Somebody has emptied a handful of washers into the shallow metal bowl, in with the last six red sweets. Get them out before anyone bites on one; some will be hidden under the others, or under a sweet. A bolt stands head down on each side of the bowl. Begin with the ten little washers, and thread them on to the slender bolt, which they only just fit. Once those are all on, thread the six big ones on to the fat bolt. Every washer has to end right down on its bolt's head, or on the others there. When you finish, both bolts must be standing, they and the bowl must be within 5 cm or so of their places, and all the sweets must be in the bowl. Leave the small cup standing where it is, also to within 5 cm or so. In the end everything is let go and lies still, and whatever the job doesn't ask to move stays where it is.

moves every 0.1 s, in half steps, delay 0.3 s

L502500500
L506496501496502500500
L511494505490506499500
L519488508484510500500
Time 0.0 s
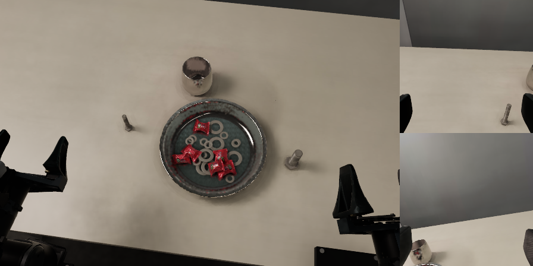C566 R570625295494497600595530507100 L434639315515520597599496485100

L528482511480512499500
L536480514476516499500
L545480519472518500500
L553480524468520500500
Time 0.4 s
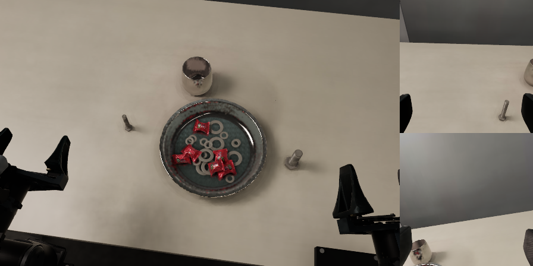C566 R570625295494497600595530507100 L436638316518526595598496483100

L562482528464522503500
L570488531460522505500
L579494534459522507500
L587502535459522509500
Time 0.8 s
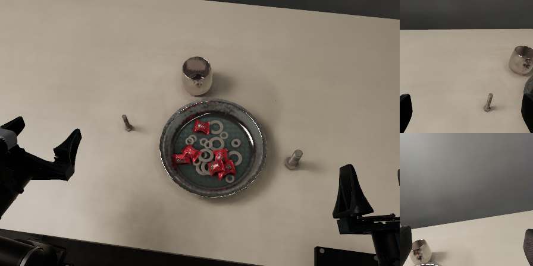C566 R570625295494497600595530507100 L442635319526541588596495474100

L593510537459522513500
L603520535458522515500
L609530531458522519500
L612542526460522521500
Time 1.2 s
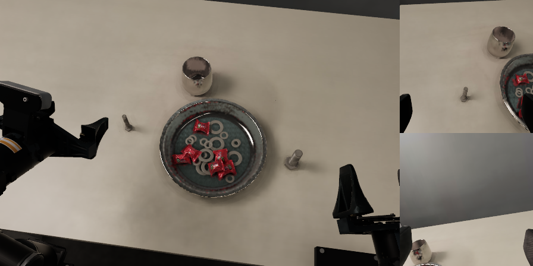C566 R570625295494497600595530507100 L455635324534561572593491463100

L613552518463522523500
L614564510465520525500
L611568502467518524500
L606572495471518526500
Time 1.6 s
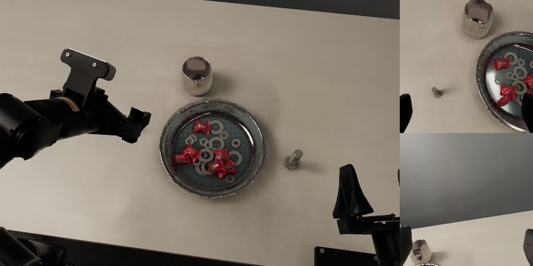C566 R570625295494497600595530507100 L473641330534580550588491454100

L595574488473516526500
L587574483477514525500
L574572481481512523500
L564564478484512520500
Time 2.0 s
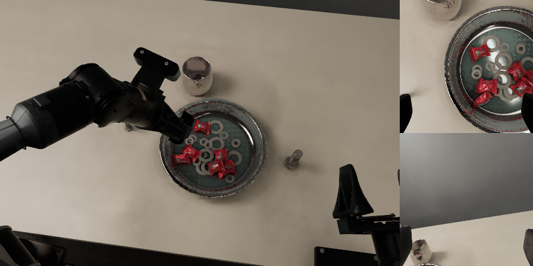C566 R570625295494497600595530507100 L491652330526591531584494445100

L550554480486510518500
L538542483490506513500
L525528487493504509500
L513514492
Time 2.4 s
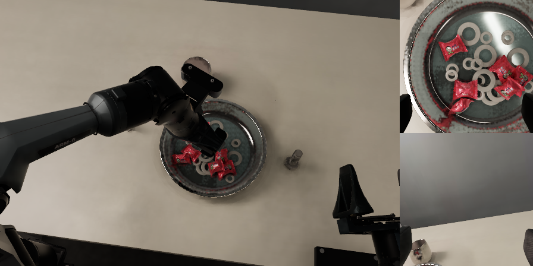C566 R570625295494497600595530507100 L504665327516597518579498439100

L507506495
L506502497
L504500498
L504500498
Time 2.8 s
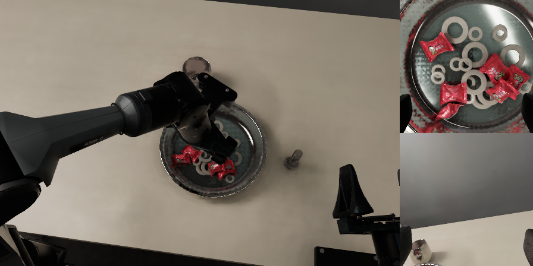C566 R570625295494497600595530507100 L506668326512598515578499438100

L504502498
L504502498
hold
hold
hold
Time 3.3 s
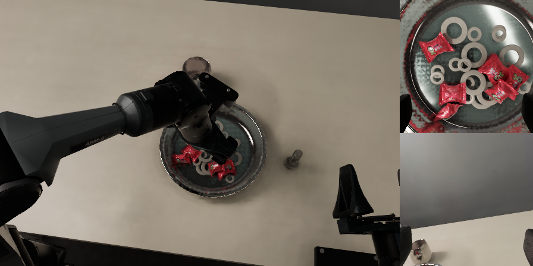C566 R570625295494497600595530507100 L506668326512598514578499438100

hold
L503504506496486500460
L505510509490472501460
L506514513486460502460
L506516513484456502461
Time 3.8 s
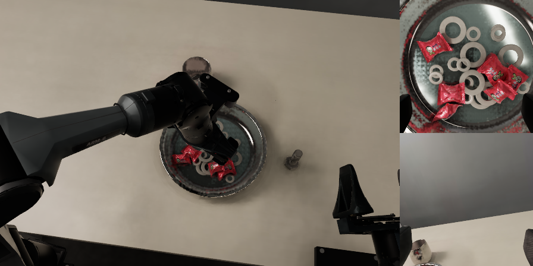C566 R570625295494497600595530507100 L507669325512598514579499438093

L504516514484454504474
L504516514482452504490
L504514514484454504500
L501514512486458504500
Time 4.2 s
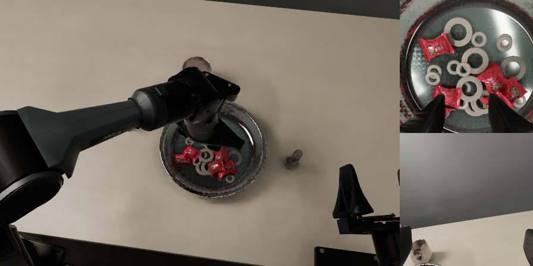C566 R570625295494497600595530507100 L508671327508599511589498454034

L501510508488466503500
L501510508488466503500
L501510510488464503500
L501510510490468503500
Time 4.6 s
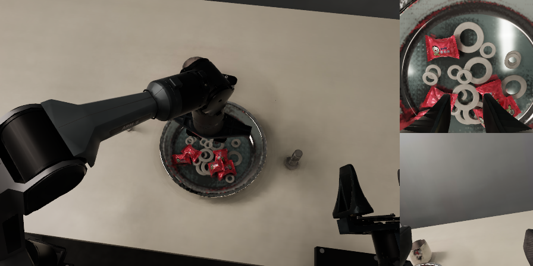C566 R570625295494497600595530507100 L510673330503600506597498475029

L499506506492478501500
L498502502496488500500
L498500500498494498500
hold
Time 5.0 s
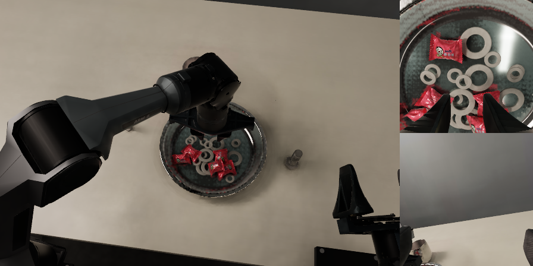C566 R570625295494497600595530507100 L510675331500600502600500492029

hold
L498504500498512498500
L496508502498526500500
L496512502500540500500
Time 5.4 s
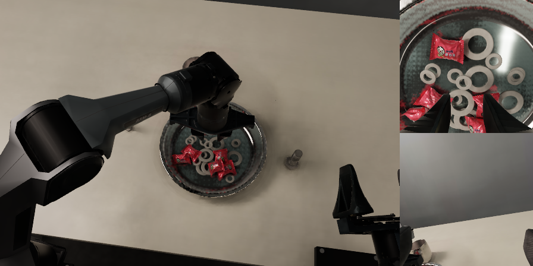C566 R570625295494497600595530507100 L510675331500600501600500495029

L496514502500544500500
L496516502500546500500
L496518502500546500500
L496518502500546500500
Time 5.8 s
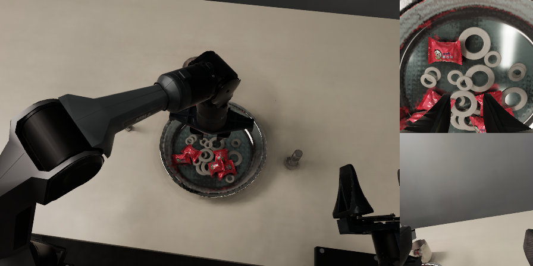C566 R570625295494497600595530507100 L510676331500600500598500482029

L498518502500546500500
L498526502500534500500
L498532502500522500500
L498538502500510500500
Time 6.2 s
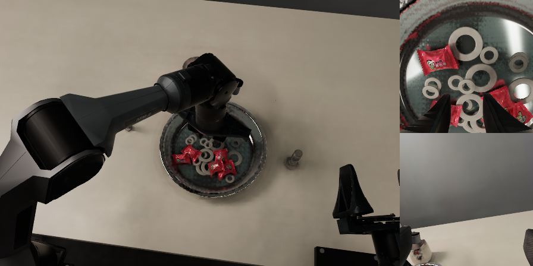C566 R570625295494497600595530507100 L510678331499600500591501458029

L500540502
L500532502
L500524500
L498518500
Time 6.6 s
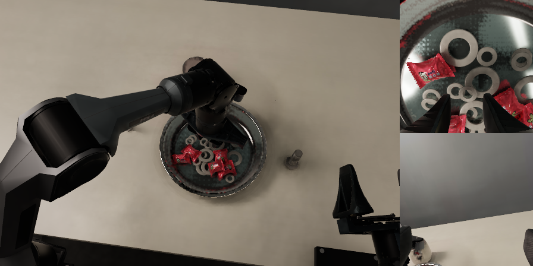C566 R570625295494497600595530507100 L510682332499600500585501448029

L500514500
L500512500
L500512500
L498508500
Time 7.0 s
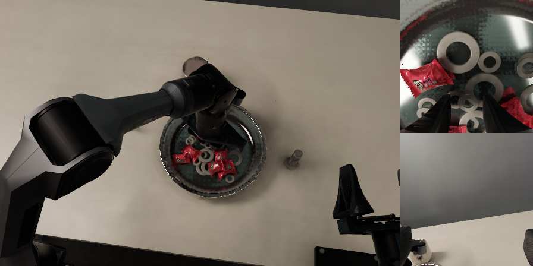C566 R570625295494497600595530507100 L510685332499600500585501448029

L498508498
L498508498500502498494
L498506498500502498494
L498506498
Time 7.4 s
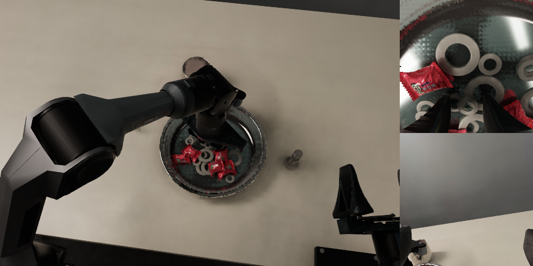C566 R570625295494497600595530507100 L510686332499600500585501448029

L494506501
L494506501
L496504500
L496506500
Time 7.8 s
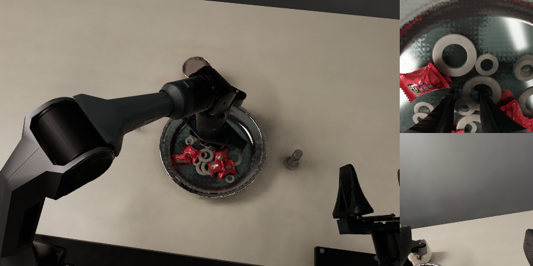C566 R570625295494497600595530507100 L510686332501600500585499447023

L494506501
L494504501
L496504500
L496504500
L496506500498498502489
L496504500498498502489
L494504501498500502494
L494506499498500502495
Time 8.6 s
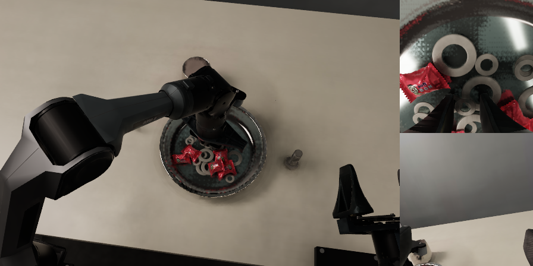C566 R570625295494497600595530507100 L511686332501600500585499447021

L496504499498500502495
L496504499498500502505
L496504499
L498504500
L498496500
L498488500
L498470498
L500452498
L504454500
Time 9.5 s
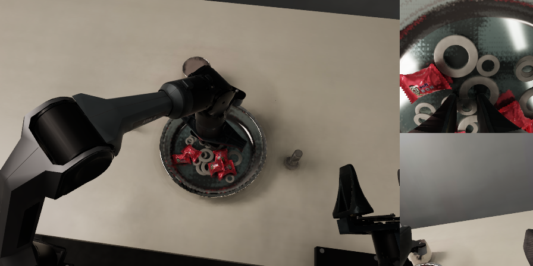C566 R570625295494497600595530507100 L510686332501600500585499447018

L513458504503500496500
L515462506507500493500
L515464506507500493500
L515464506507502493500
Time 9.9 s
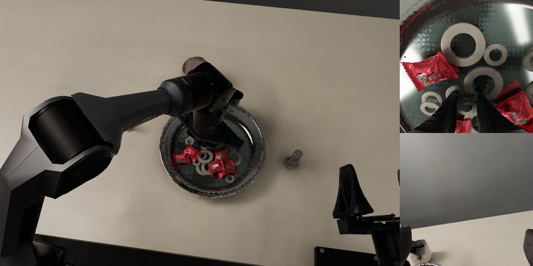C566 R570625295494497600595530507100 L508685331497600497585501447018

L517464506507502493500
L515470506505502493500
L511480505503500496500
L504492501
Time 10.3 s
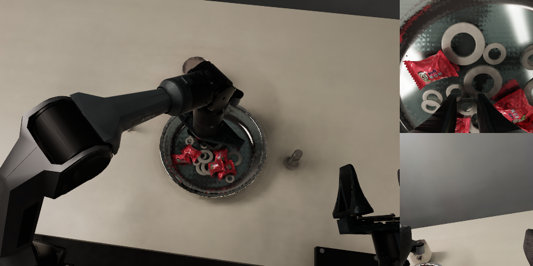C566 R570625295494497600595530507100 L508683331498600497585501447018

hold
hold
hold
L498486500502516502500
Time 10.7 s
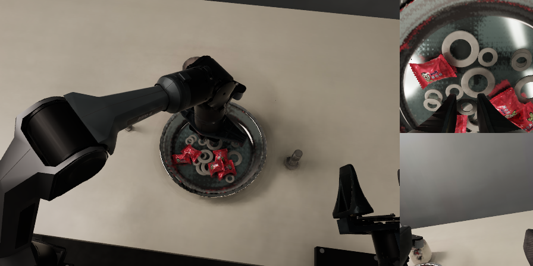C566 R570625295494497600595530507100 L510680332500600499585500447018

L498472500504530503500
L492460499507544507500
L488458500507548507500
L478466499507550509500
L472472502507550509500
L464482501505550511500
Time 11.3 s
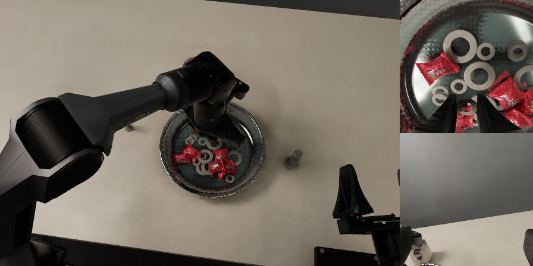C566 R570625295494497600595530507100 L509676332498600501577502436018

L458492499503550512500
L452500500504550514500
L452502502504550514500
L450502504504548514500
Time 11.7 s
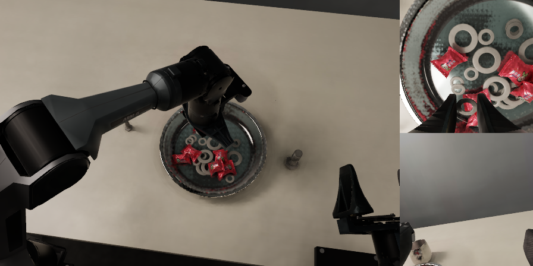C566 R570625295494497600595530507100 L505670333496600506557508418018

L453500508503548512500
L455500510503548512500
L457500509503548512500
L457500507501548512500
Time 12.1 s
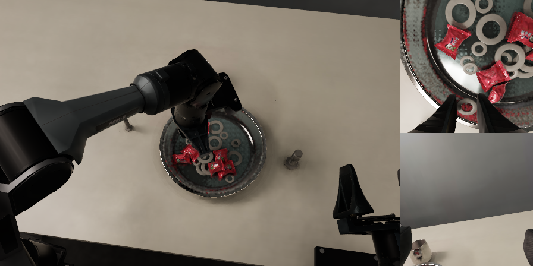C566 R570625295494497600595530507100 L498670332490599509533512406018

L455500508502548514500
L455502508502548514500
L455502508502548514500
L455502508500548514500
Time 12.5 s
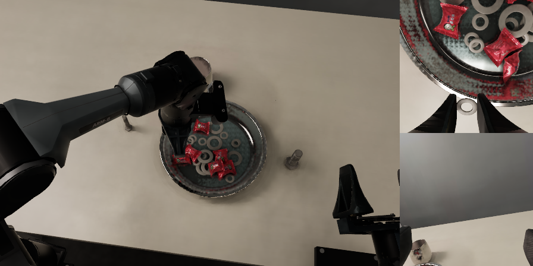C566 R570625295494497600595530507100 L490668333486598513503514401018

L455500508500548516500
L455500508500548516500
L455502508500548516500
L454502506498548516500
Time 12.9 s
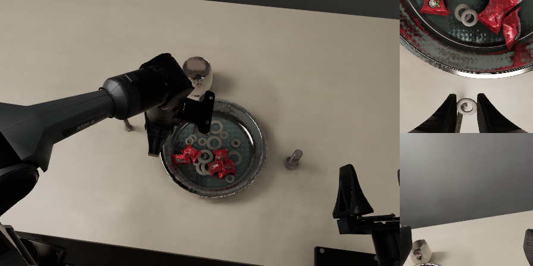C566 R570625295494497600595530507100 L483668333483597517480513403018

L454502506498546518500
L454502506498546518500
L456502505498544516500
L468502504498534512500
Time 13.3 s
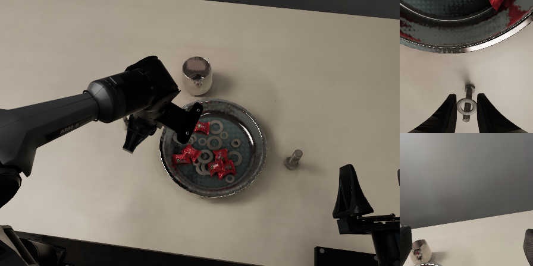C566 R570625295494497600595530507100 L476667334480596521455510411018

L477510507497520508500
L483516510499508504500
L485520512
L487520508
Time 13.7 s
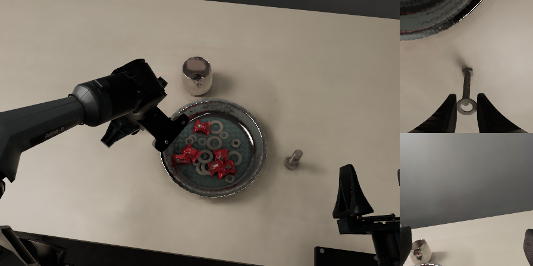C566 R570625295494497600595530507100 L470666335477594524437505422018

L487522508
L487524506
L485526508
L487526506
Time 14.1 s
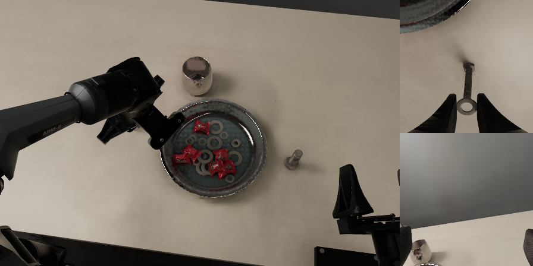C566 R570625295494497600595530507100 L469666337478594526436506423018

L490524503496504502500
L494522499496504502500
L494520499496504502500
L496518497
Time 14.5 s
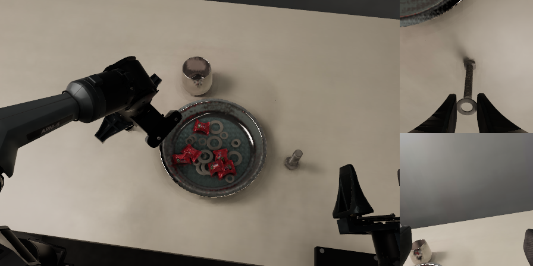C566 R570625295494497600595530507100 L467667338478594526436506423018

L496518497
L496514499
L498510498
L498504500
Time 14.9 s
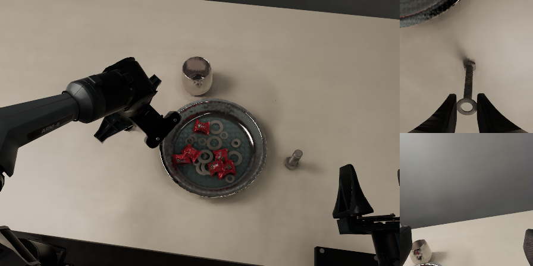C566 R570625295494497600595530507100 L467668338478594526436506424018

hold
hold
hold
L499504504
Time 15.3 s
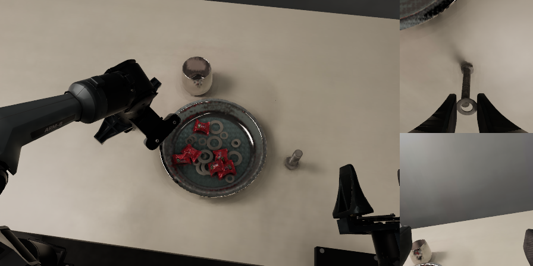C566 R570625295494497600595530507100 L466670338478594525435505424018

L497506508
L497508508
L495508509
L495506509
L493506509
L493508509
L493508507
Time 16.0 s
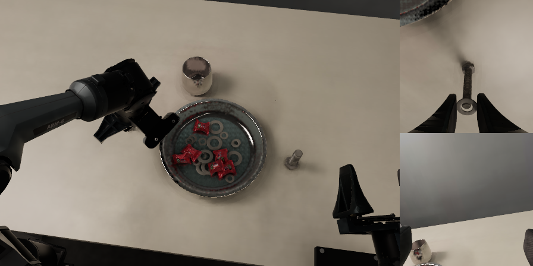C566 R570625295494497600595530507100 L466671339477594525435504424018

L495508507
L495506505
L497506504
L496504502
